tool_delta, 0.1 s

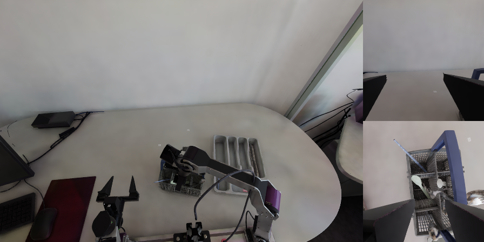R -13 686 297, -13 96 25, 30 -21 93, 44. L -269 683 271, -3 -3 100, 100 2 3, 87. Camera 906, -1 75 66, 100 2 0

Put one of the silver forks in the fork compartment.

R504497505501500498501
